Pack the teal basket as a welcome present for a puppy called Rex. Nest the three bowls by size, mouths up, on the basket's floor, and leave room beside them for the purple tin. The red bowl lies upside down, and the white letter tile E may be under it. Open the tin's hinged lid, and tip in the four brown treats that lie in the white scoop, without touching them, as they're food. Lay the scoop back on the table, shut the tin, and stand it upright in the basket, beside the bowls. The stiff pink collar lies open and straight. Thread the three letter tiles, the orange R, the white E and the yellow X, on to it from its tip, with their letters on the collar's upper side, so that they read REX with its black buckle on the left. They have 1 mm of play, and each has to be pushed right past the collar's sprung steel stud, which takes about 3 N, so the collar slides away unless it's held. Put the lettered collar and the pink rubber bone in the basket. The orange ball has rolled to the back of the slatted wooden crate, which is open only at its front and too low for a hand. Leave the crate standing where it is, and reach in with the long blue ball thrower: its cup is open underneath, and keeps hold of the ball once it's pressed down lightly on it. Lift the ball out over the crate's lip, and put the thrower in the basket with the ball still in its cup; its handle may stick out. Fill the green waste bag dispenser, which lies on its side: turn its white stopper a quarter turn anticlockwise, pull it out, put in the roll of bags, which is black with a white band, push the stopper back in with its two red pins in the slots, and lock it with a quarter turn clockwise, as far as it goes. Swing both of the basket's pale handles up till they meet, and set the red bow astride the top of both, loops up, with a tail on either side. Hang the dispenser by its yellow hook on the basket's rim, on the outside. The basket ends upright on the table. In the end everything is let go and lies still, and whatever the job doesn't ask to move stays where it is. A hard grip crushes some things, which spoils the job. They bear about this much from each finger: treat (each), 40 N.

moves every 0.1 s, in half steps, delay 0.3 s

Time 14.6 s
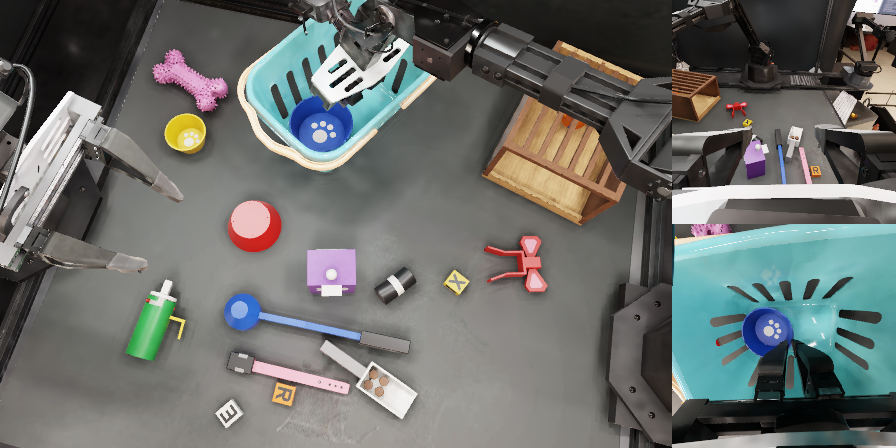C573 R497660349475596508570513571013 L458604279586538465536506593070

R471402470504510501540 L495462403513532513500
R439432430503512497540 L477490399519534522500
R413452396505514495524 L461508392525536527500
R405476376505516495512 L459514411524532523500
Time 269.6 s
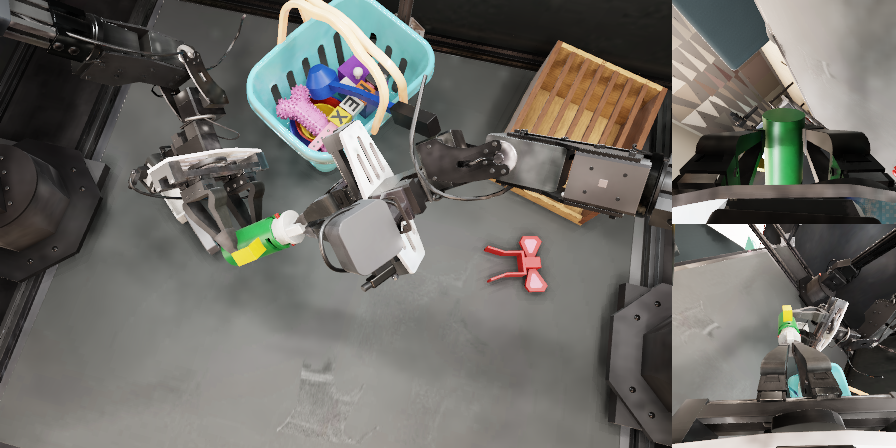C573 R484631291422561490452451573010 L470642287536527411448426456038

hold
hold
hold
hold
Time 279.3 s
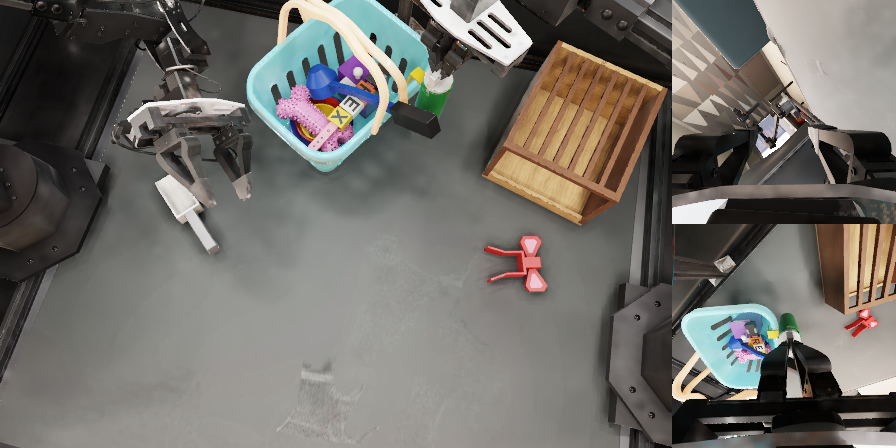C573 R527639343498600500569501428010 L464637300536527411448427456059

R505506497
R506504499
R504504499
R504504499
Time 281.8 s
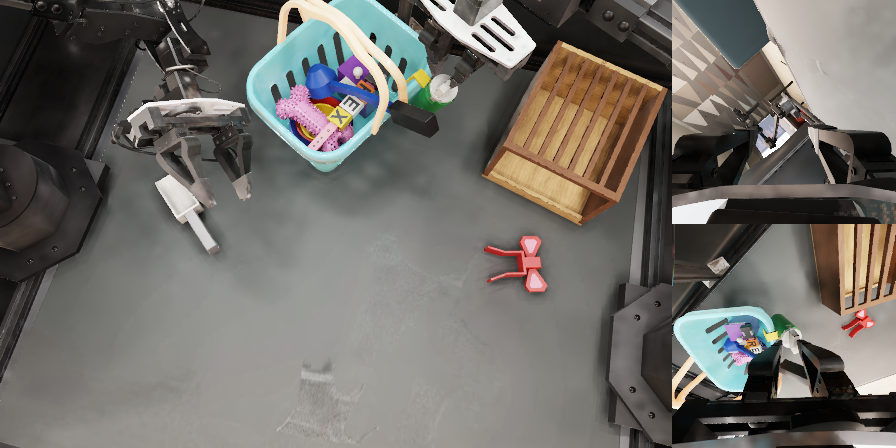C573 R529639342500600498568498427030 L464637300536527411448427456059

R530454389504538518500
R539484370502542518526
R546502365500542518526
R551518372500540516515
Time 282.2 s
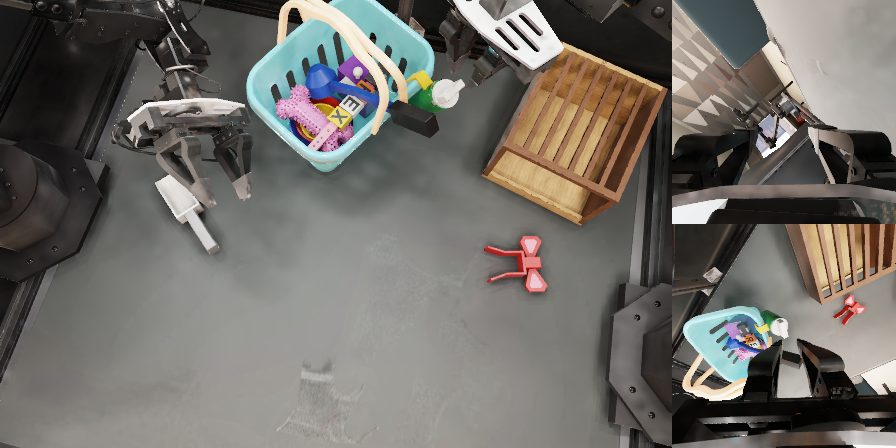C573 R534631333496600498553501415030 L464637300536527411448427456059

R554532377497540515500
R558550384495538515500
R562566392495536513500
R548582413496530511500
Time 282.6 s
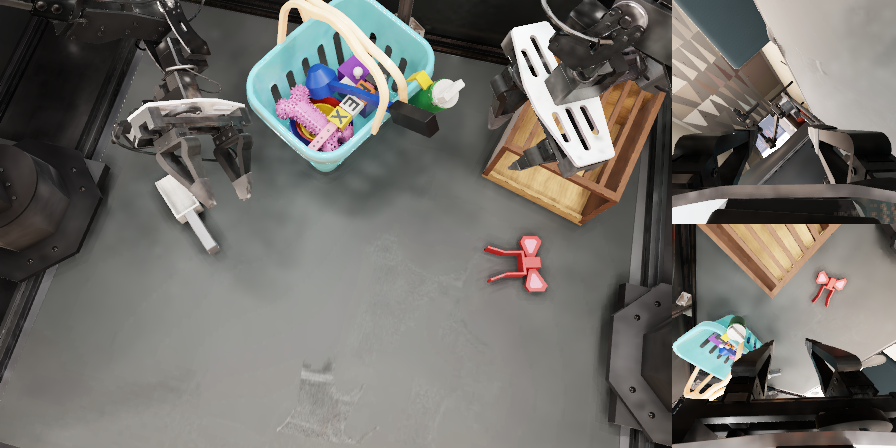C573 R545634311487599500525503403056 L464637300536527411448427456059

R536592431495522507500
R517610457497510505500
R505620476
R497602488
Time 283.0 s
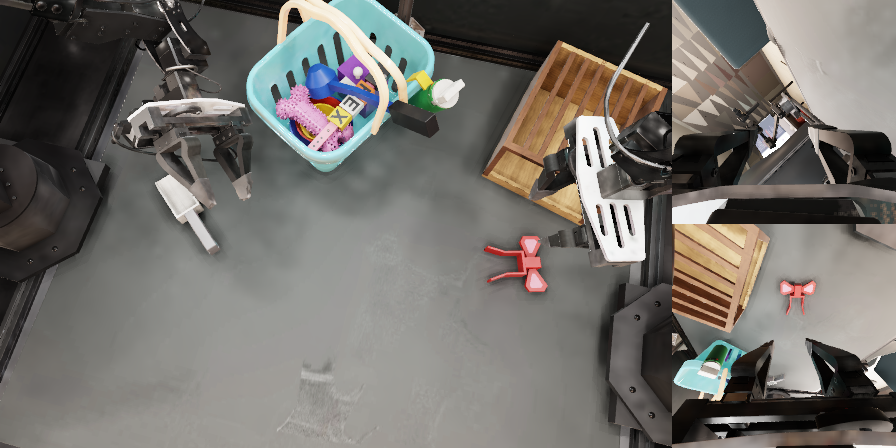C573 R556648295480598501504501400056 L464637300536527411448427456059

R494578491
R492542494
R494520493
R492506494
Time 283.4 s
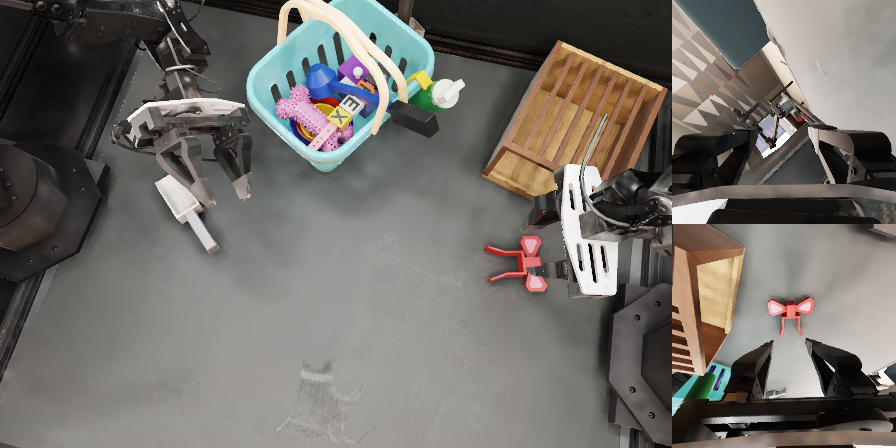C573 R557665293479598501501501400056 L464637300536527411448427456059

R492504494
R492504494
R492504494
R495502495
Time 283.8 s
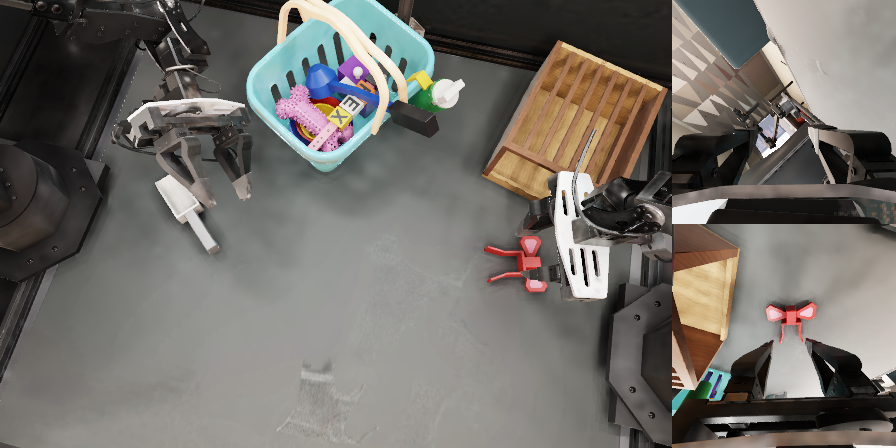C573 R557667293479598501501501400056 L464637300536527411448427456059

R496500499
hold
hold
hold
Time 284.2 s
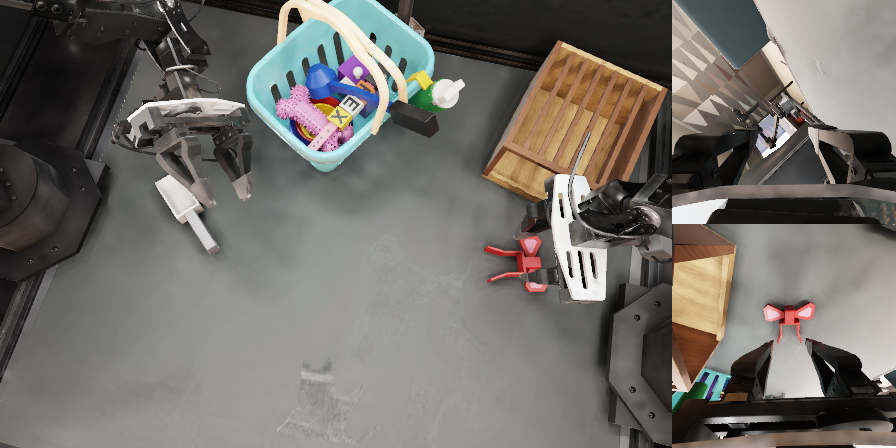C573 R557668292479598500502501400056 L464637300536527411448427456059

R496522501
R496546499
R499546496
R505536495
R507528496
R505526495
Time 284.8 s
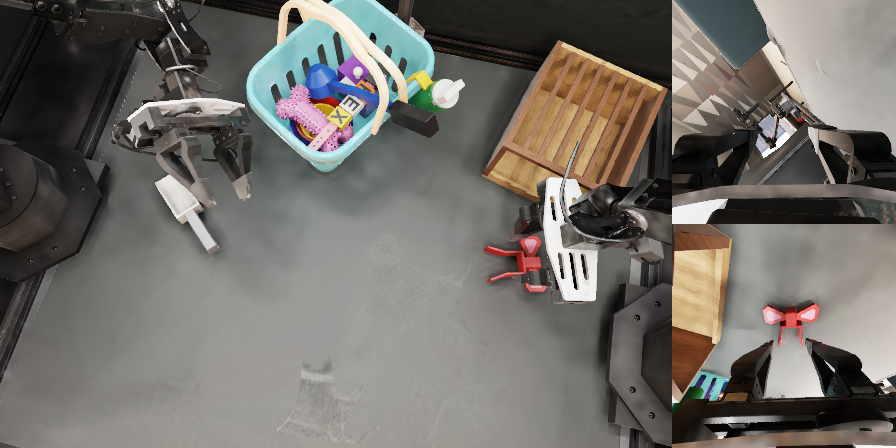C573 R556673292478598501503501400056 L464637300536527411448427456059

R505518497
R505510497
R507504494
R507504494
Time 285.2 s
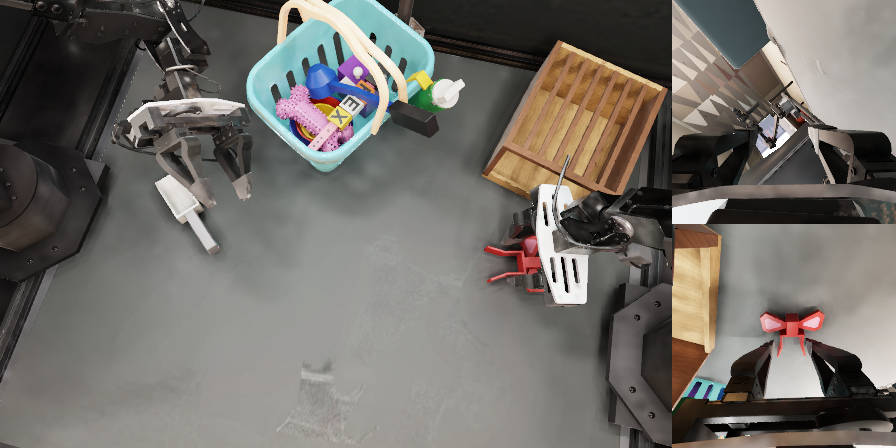C573 R556677292479598501503501400056 L464637300536527411448427456059

R507504494
R505502497
R503502497
hold
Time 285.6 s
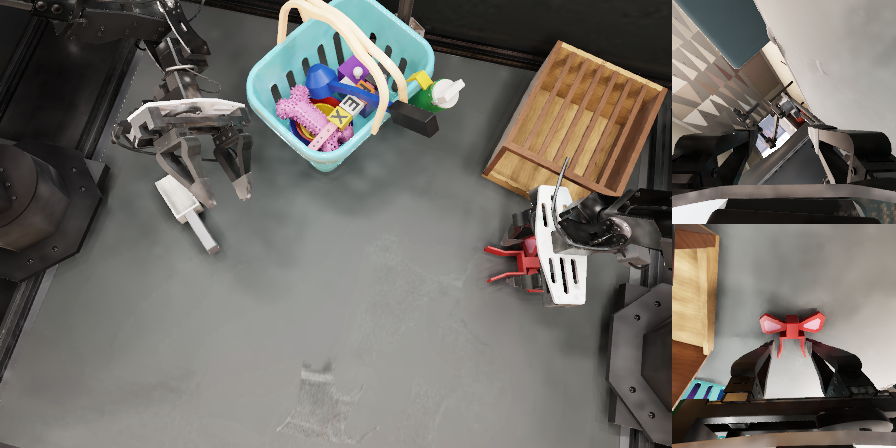C573 R556677292479598500503501400056 L464637300536527411448427456059

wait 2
R500500500500502500460
R500500500500502500460
R500498500500502500460
R502500500500502500467
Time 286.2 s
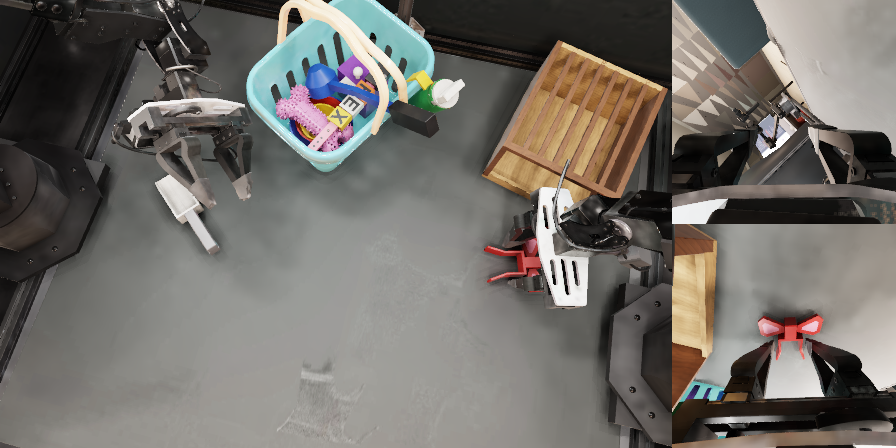C573 R556678292479598500503501400042 L464637300536527411448427456059

R498498500500500500467
R500500500500500500467
hold
hold
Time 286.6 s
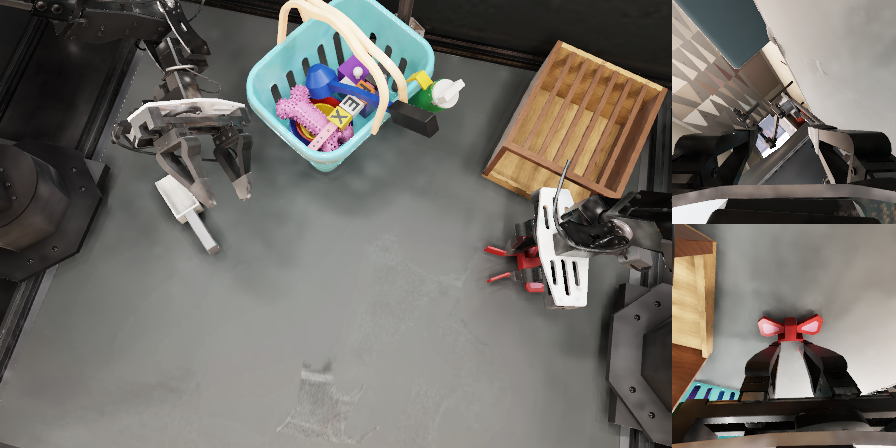C573 R557678292479598500502501400034 L464637300536527411448427456059

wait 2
R498468502
R500438500
R497394503
R493366506
R493370516506498499490
R498384527512496497490
R501410561526492490490
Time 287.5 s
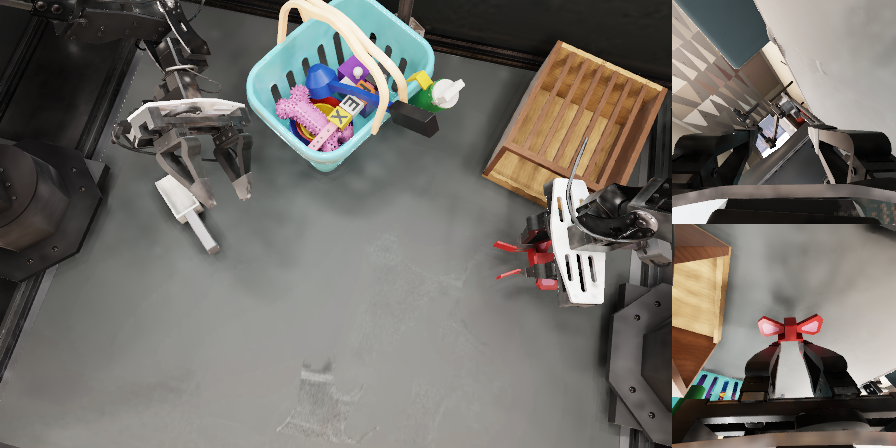C573 R557663291479598500502500400034 L464637300536527411448427456059

R504426589540488485490
R504444626557480479490
R505454649566476475490
R492448656572472474490
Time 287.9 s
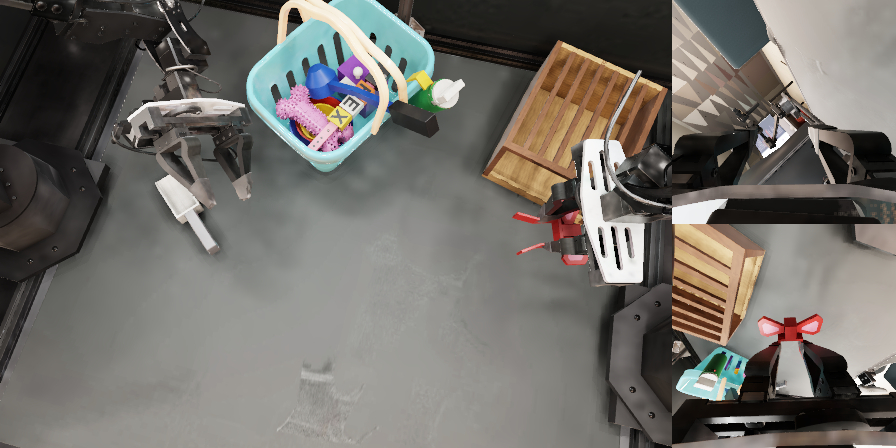C573 R558646299485598512506513401034 L464637300536527411448427456059

R483440651572468474490
R464428643572462474490
R453418636570458472490
R435410623569452470490
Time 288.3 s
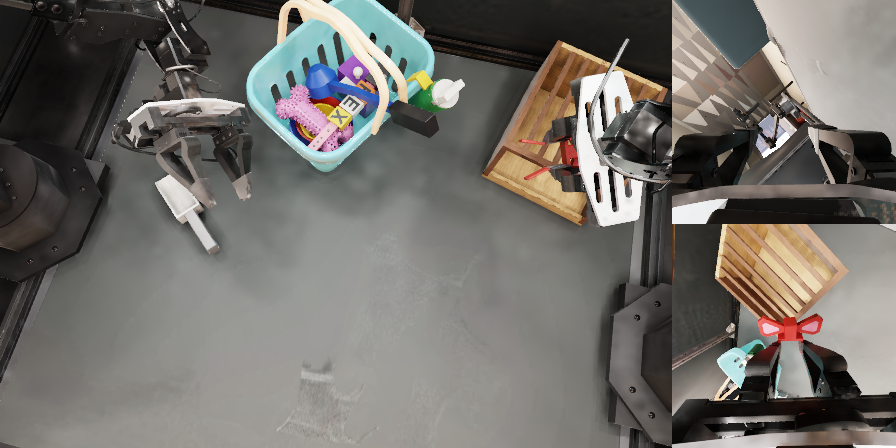C573 R559639324495587548525548416034 L464637300536527411448427456059

R425402611569448470490
R410404592567446469490
R401404580564444467490
R388410560560442466490
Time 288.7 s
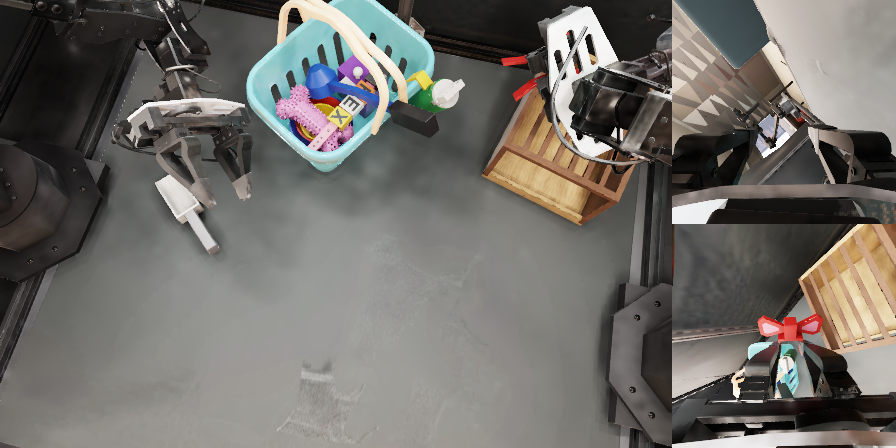C573 R550627345491563577554568451034 L464637300536527411448427456059

R383418545558442465490
R379428525555440463490
R376438513554440459490
R377454499552440456490
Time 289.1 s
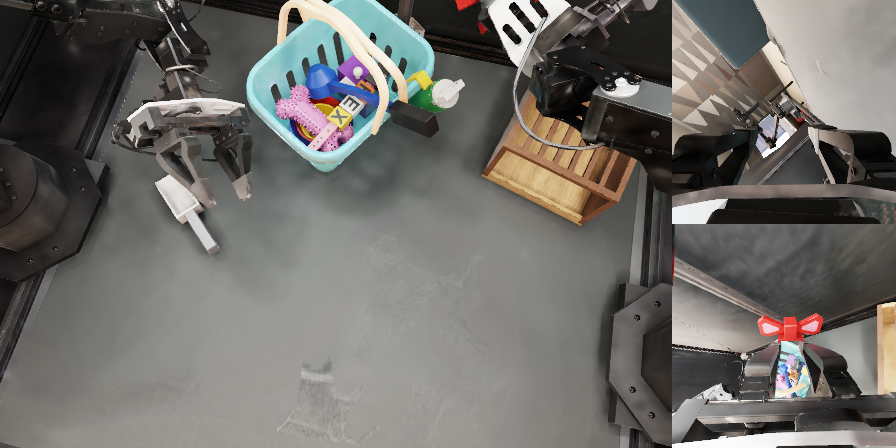C573 R533614356473537589577564497034 L464637300536527411448427456059

R379464490550442456490
R385482479547442453490
R391494473546444451490
R417498476536456461490
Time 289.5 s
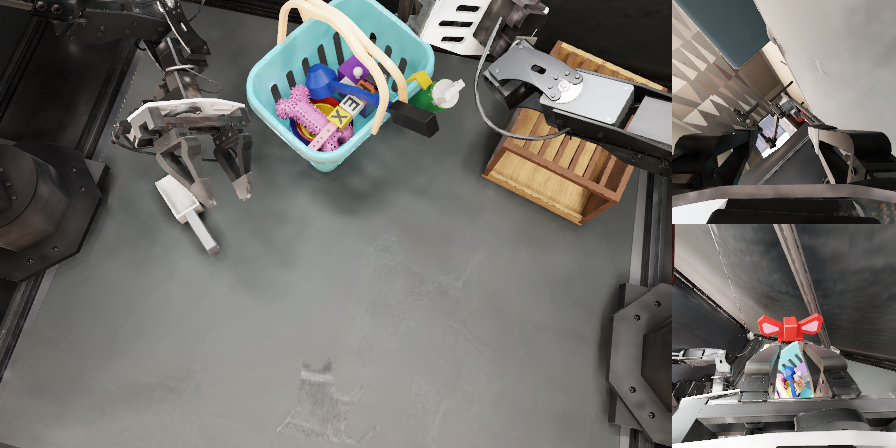C573 R512610356448523583583536542034 L464637300536527411448427456059

R441494483527468473490
R468484493516484488490
R484476502510494498490
R493470504507498503490
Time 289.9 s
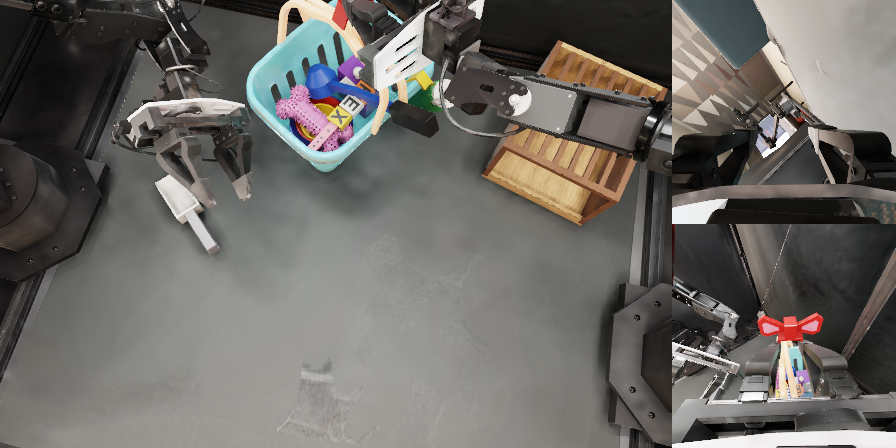C573 R497614351432524569572504569034 L464637300536527411448427456059

R495472505507500503490
R497472505505500505490
R495468505505500505490
R497476503
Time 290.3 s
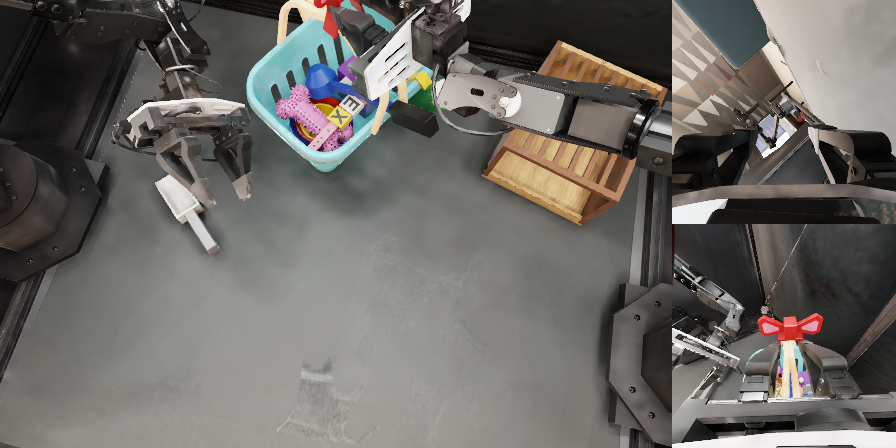C573 R496615350431525568570500572034 L464637300536527411448427456059

R501484504
R502490502
R502490502
R500492500
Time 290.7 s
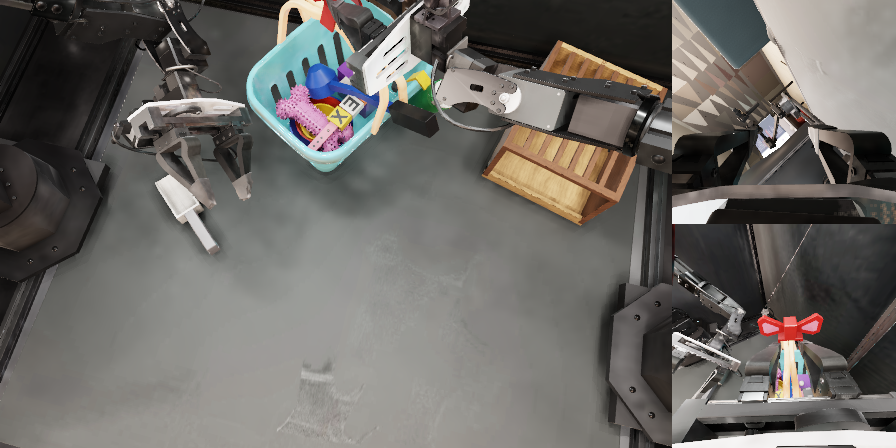C573 R495613351430523568570500572034 L464637300536527411448427456059

R502492502
R502494502
R502494502
hold
hold
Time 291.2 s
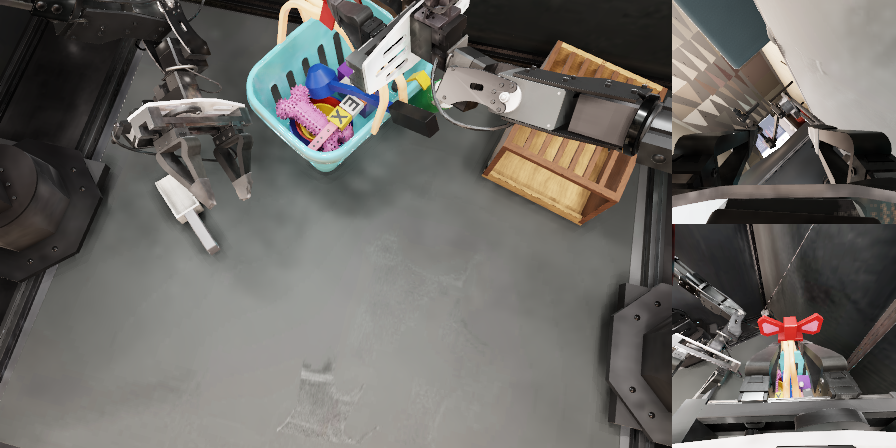C573 R495612351430522568570499572034 L464637300536527411448427456059

hold
hold
hold
R500522498500502500490
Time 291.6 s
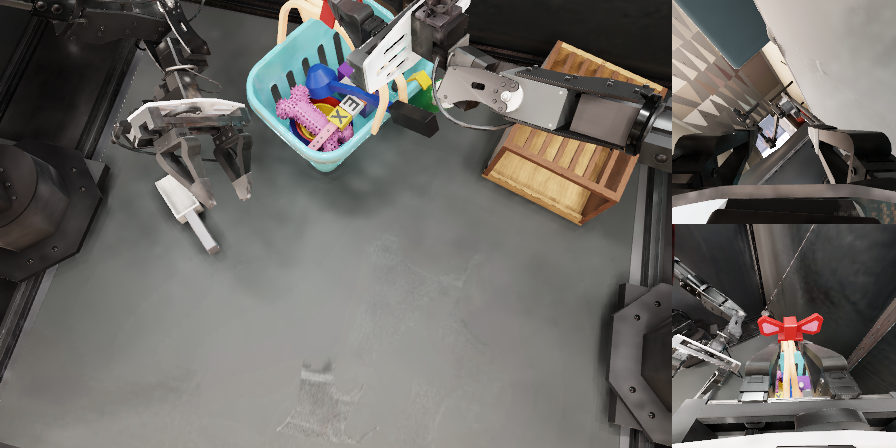C573 R495611351430522568570500572034 L464637300536527411448427456059

R500538500502502502490
R499560496
R498576492
R496582493
R496582491497498495490
R498572490497498495490
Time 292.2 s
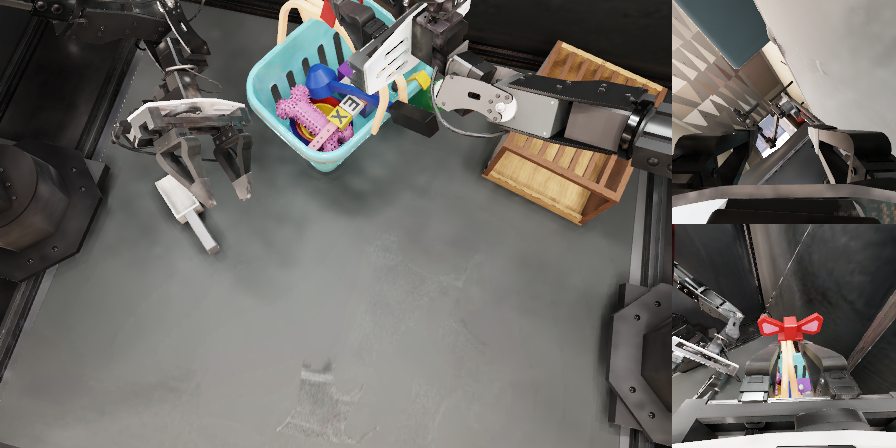C573 R496615352431518570571500570034 L464637300536527411448427456059

R497564488497498495490
R498548490
R498538490
R498534492
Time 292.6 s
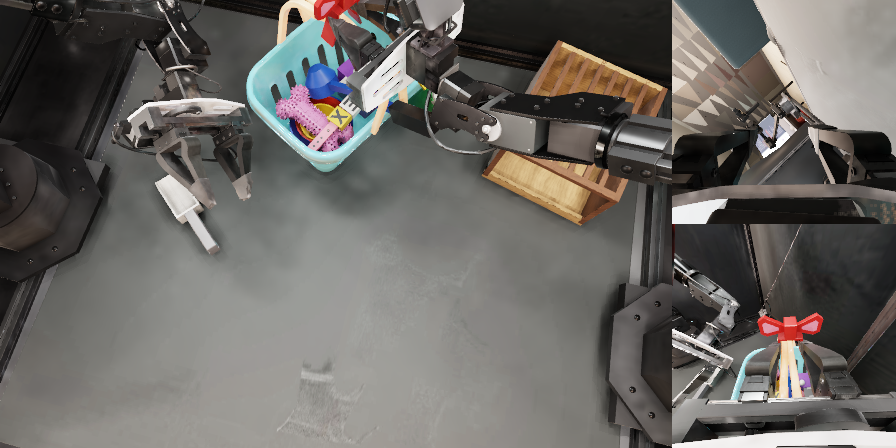C573 R495622352431518570571500570034 L464637300536527411448427456059

R498532492
R500530492
R500532492
R498522492
R499514494
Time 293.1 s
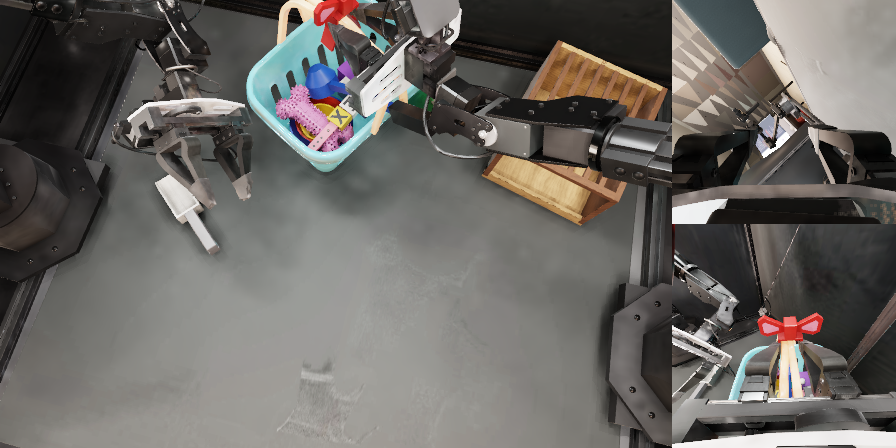C573 R495624352431519570571499570034 L464637300536527411448427456059

R499508496
R500506498
R500506498
R500506498
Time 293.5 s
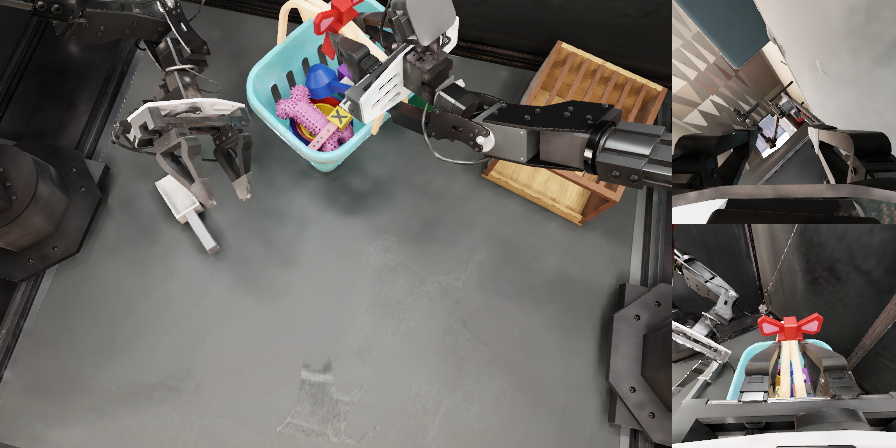C573 R495626351431520569571500571034 L464637300536527411448427456059

R500506500
R500504498
R500506498
R500506498
R500506500
R500506498
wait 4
R500502498500500500523
R500502500500500500523
R498500498500500500519
R501484504
R504482507
R502482508
R501486506
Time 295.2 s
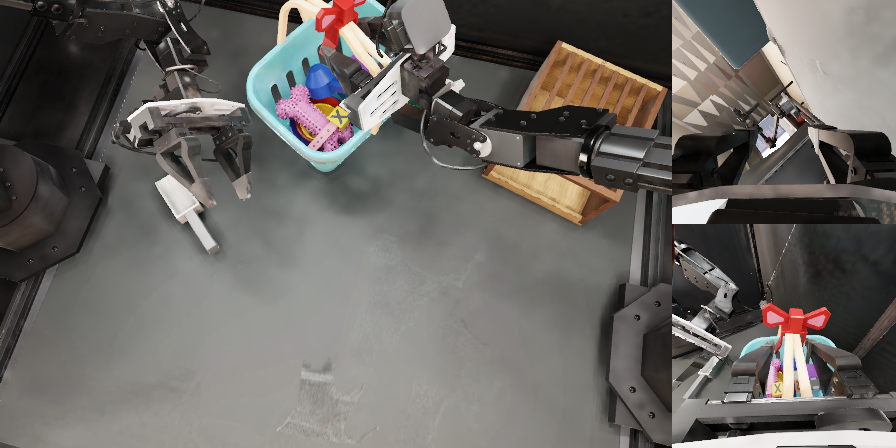C573 R495629350431522569570499571055 L464637300536527411448427456059

R511484495
R521484483
R540482467
R551486452
R559474442
R566462438
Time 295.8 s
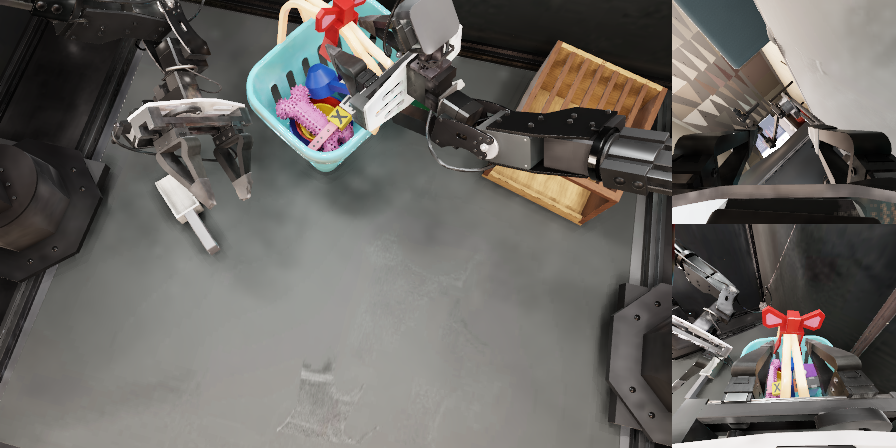C573 R498627348431521569571500571055 L464637300536527411448427456059

R556464448
R542476460
R523492476
R510506488
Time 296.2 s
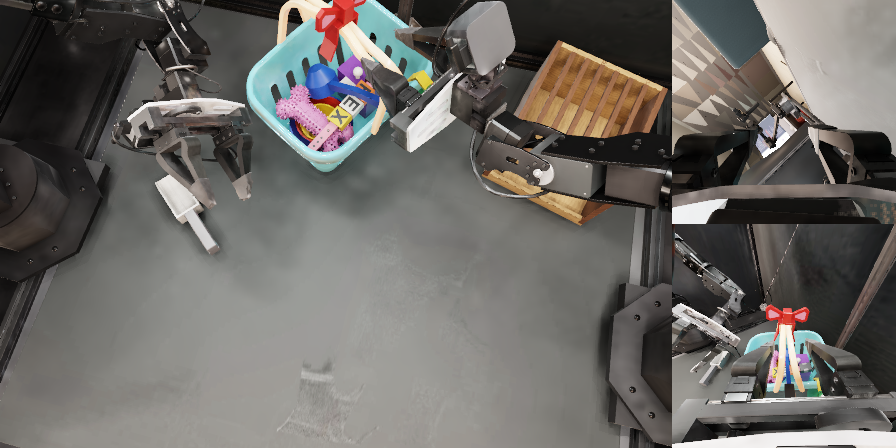C573 R509620339431519570571500570055 L464637300536527411448427456059

R503512493
R501514494
R499512494
R499512494
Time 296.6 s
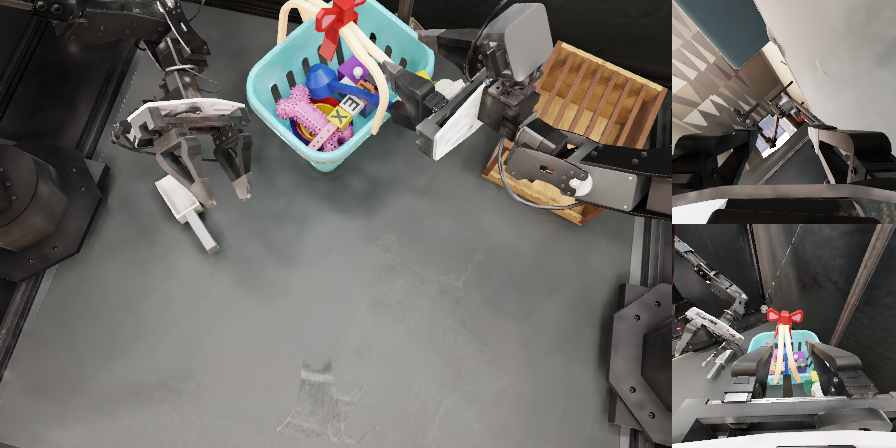C573 R512617337431519570571500570055 L464637300536527411448427456059

R499508496
R500508498
R500506500
hold
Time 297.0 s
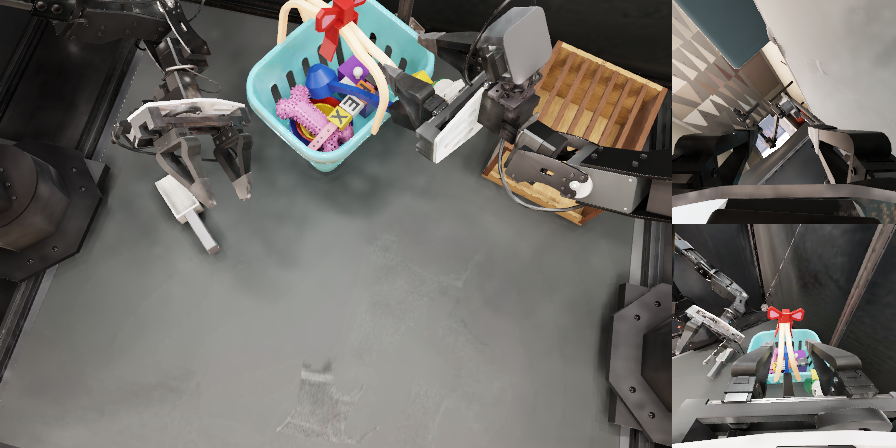C573 R512618336431520569571500571055 L464637300536527411448427456059

hold
hold
hold
hold
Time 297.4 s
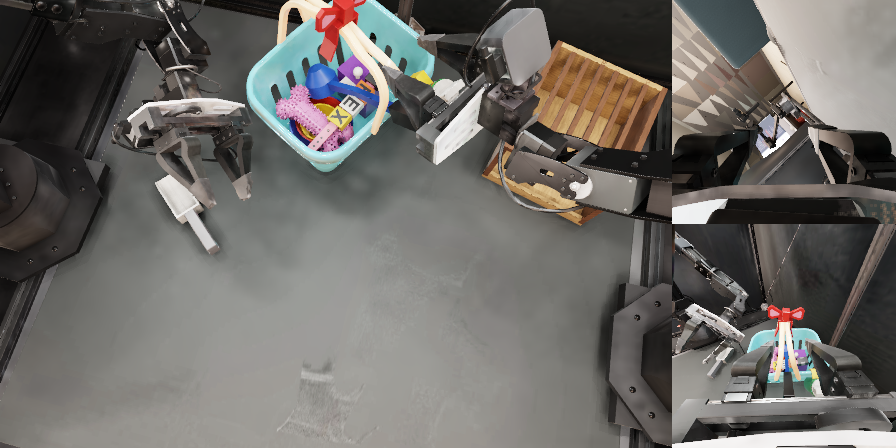C573 R512618336431520569571500571055 L464637300536527411448427456059

hold
hold
hold
hold
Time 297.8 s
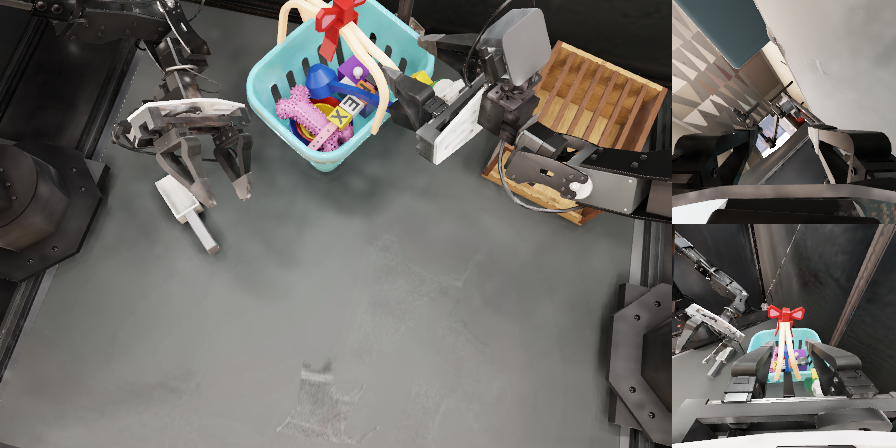C573 R512619336431520569571500571055 L464637300536527411448427456059

hold
hold
hold
hold
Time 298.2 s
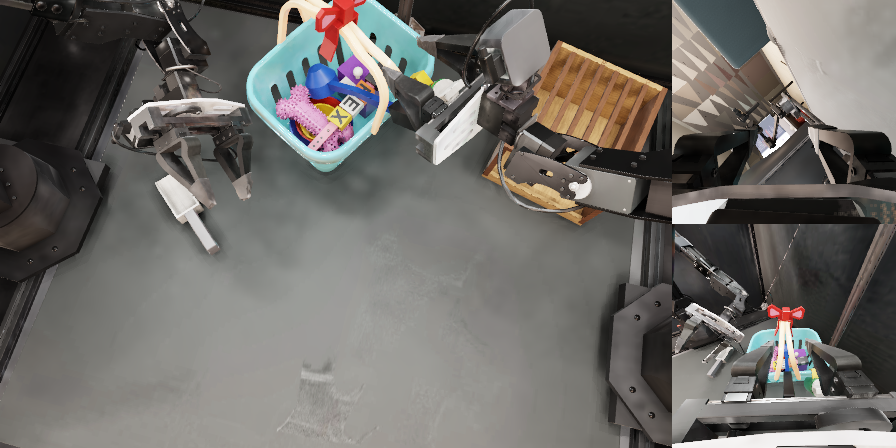C573 R512619336431520569571500571055 L464637300536527411448427456059

done
